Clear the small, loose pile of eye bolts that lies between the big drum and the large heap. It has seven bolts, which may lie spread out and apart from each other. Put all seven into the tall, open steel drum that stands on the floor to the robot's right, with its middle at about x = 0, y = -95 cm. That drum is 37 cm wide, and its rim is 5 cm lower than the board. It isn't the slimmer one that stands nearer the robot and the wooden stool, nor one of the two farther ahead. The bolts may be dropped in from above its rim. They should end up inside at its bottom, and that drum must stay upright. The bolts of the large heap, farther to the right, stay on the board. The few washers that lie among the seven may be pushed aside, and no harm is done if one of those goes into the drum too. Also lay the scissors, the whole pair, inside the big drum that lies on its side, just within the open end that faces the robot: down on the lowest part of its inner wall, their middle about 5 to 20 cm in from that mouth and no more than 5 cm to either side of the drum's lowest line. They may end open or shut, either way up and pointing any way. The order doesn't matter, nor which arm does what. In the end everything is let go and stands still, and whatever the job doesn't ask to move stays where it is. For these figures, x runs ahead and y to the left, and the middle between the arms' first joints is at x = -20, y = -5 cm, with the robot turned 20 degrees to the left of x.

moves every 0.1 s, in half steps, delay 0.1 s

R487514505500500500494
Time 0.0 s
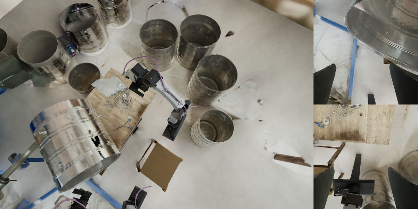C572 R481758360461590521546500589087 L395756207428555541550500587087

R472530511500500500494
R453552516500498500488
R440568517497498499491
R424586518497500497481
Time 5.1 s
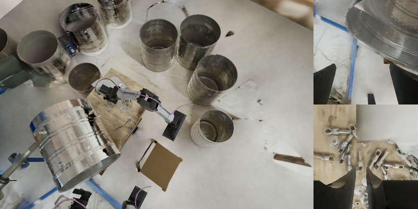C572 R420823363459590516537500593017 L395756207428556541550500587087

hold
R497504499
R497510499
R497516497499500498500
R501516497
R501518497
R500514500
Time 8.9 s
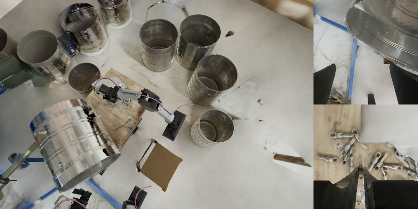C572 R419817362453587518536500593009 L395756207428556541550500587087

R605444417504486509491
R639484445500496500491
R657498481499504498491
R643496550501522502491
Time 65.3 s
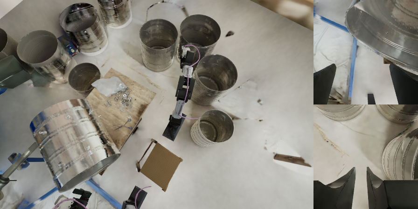C572 R554815439490571570599501513018 L395756207428556541550500587087

R315452447515438501500
R316456440514438503500
R319460430514436503500
R321464425515436505500
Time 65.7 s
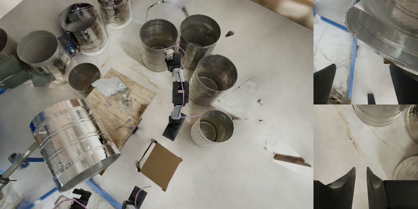C572 R524809432467567566589500545018 L395756207428556541550500587087

R323470418513434506500
R325474411513434506500
R329480405511434506500
R331482400512434508500
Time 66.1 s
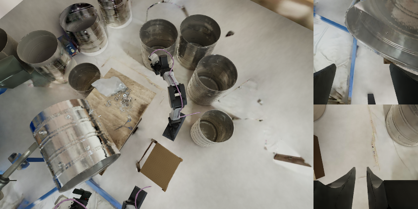C572 R495806421444563554568499573018 L395756207428556541550500587087

R335486398510434509500
R337492393508436510500
R343502391507438508500
R343512391505438507500
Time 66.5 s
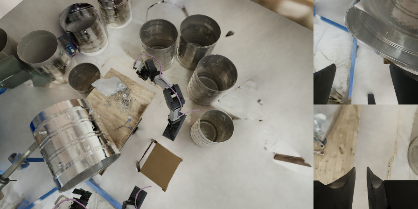C572 R467804406425558533539497592018 L395756207428556541550500587087

R351518390503442507500
R355510390505444509500
R375506396505450509500
R390508403505456509500
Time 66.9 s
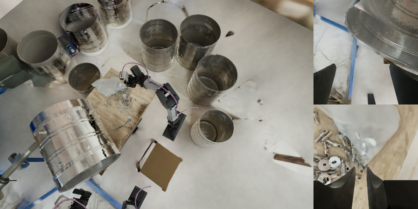C572 R442809388417556508508497600018 L395756207428556541550500587087

R410512416503464507500
R425516426502470506500
R438516438501476504500
R446514448501480504500
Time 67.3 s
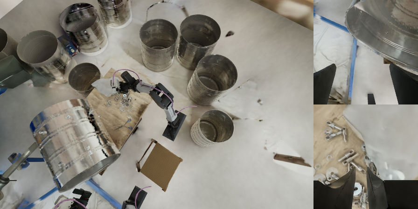C572 R428812376416554493489495599018 L395756207428556541550500587087

R453514456502482506500
R460512462500486506500
R467512465500488504500
R471510468499490503500
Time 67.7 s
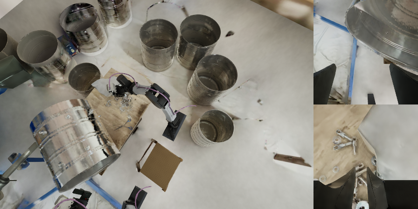C572 R421816370416553487481495598018 L395756207428556541550500587087

R472508472499490503500
R476506475501492502500
R479504478501492502500
R481502479501494504500
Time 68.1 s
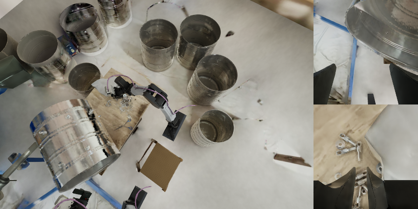C572 R418819368417553484478495597018 L395756207428556541550500587087

R483502483501494504500
R485504482
R487502483
R490498485
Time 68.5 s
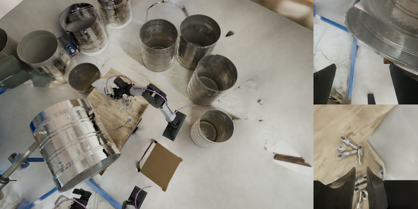C572 R416820367417553483477495597018 L395756207428556541550500587087

R491494486
R491494488
R491494488
R491494488
R493496488
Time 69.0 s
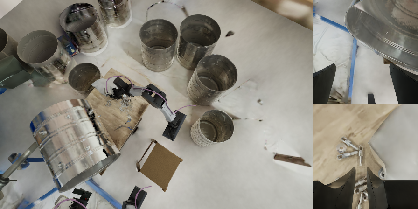C572 R416820366417553482476494597018 L395756207428556541550500587087

R497496493
R500498496
hold
hold
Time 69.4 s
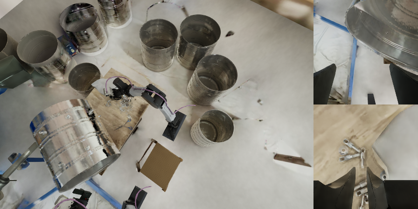C572 R415820365417552482475494597018 L395756207428556541550500587087

R496504500
R491508499500500504500
R489512500
R492518497
R493522494497500499500
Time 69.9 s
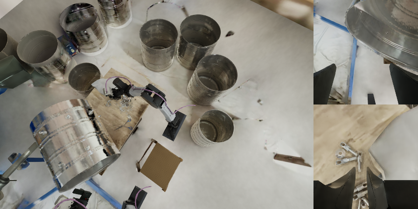C572 R414820366415550482475492597018 L395756207428556541550500587087

R494514496
R495510498
R494510500498502501500
R494508500
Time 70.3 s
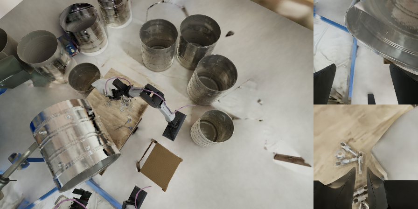C572 R412822366415550482475491596018 L395756207428556541550500587087

R497506499
R499504498
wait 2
R499508498
R499514496
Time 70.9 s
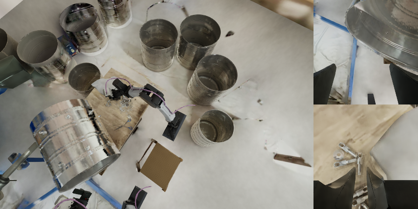C572 R412823366415550482475491596018 L395756207428556541550500587087

R500520496
R503522497496502495500
R505524496495502493500
R506526498495502493500
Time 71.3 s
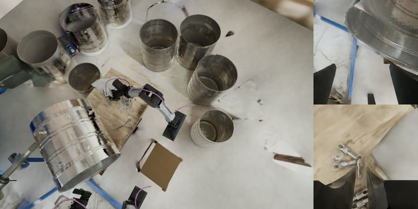C572 R411825366415549482475491596018 L395756207428556541550500587087

R506524498496502495500
R506522498496502495500
R506520498498502494500
R506518498498502494500
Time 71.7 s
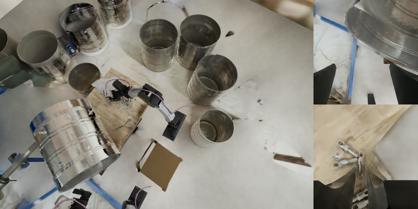C572 R411827366416550481474492596018 L395756207428556541550500587087

R506518498498502494500
R507516497498502494500
R507516497498502494500
R507518497498502494500
R507518497498502494500
R507516497498502494500
R507518497498502494500
R507518497498502494500
R507516497498502494500
R507516497498502494500
R507518497498502494500
R508518499498502494500
R507518497498502494500
R507518497498502494500
R507518497498502494500
R508518499498502494500
R508518499498502494500
R507516497498502494500
R507516497498502494500
R507516497498502494500
R507516497498502494500
R507516497498502494500
R507516497498502494500
R500500500500500500500
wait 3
R500500500500500500482
R500500500500500500482
R501500502500500500494
hold
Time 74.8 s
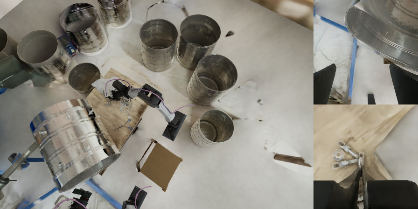C572 R411827365416550481474493596005 L395756207428556541550500587087

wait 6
R503472501504500505496
R506446500506500510496
R519416495510500515496
R532386488512500521496
R549364473516500526496
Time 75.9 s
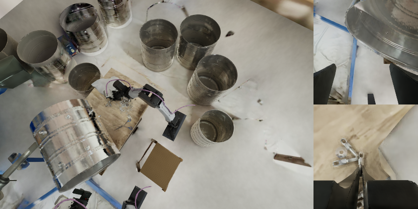C572 R414826364416550481474493596005 L395756207428556541550500587087

R562356461517498528496
R583388432510498515496
R594420409505496507496
R616456428500508494496
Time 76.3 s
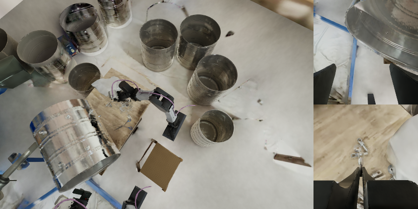C572 R425810356412545484475486596005 L395756207428556541550500587087

R633478456495522487496
R625482540496544489496
R609482606498558494496
R606488648501570497496
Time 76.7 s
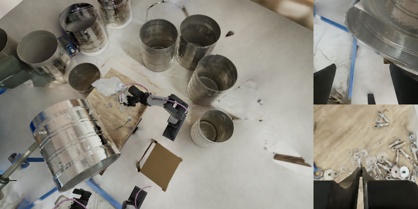C572 R445809352416553491485492599005 L395756207428556541550500587087

R614496643499570496496
R626494628499568496496
R633490618499568498496
R642488608499570498496
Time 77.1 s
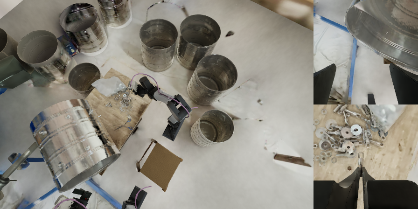C572 R465811377422558523524494597005 L395756207428556541550500587087

R645490601497570499496
R649494597497570499496
R649496597497570499496
R647498600497568499496
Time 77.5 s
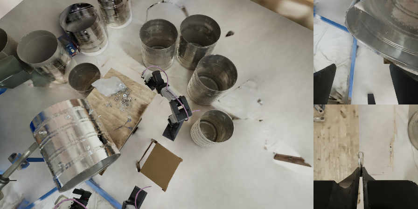C572 R489812395439562548559496580005 L395756207428556541550500587087

R645500605497568499496
R643496612497566499496
R643488617500564500496
R649486610503560501496
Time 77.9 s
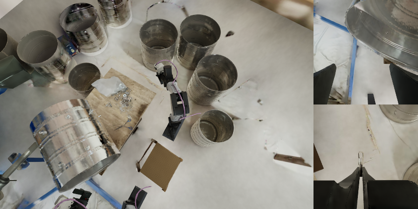C572 R514817411462568563584498554005 L395756207428556541550500587087

R654488600502558499496
R661488586500556500496
R665486578502556499496
R673486567503554501496
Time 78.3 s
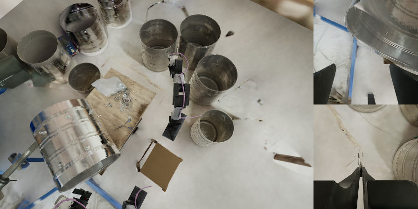C572 R539820426484571568597499524005 L395756207428556541550500587087

R675486555502554499496
R678486541502552499496
R679486532502552499496
R681486521502550499496
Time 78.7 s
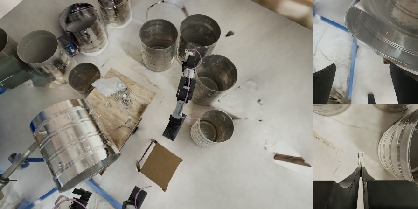C572 R568822434504574567600499495005 L395756207428556541550500587087

R682484512502550499496
R667484500504544499496
R654482495506540498496
R627480490506534498496
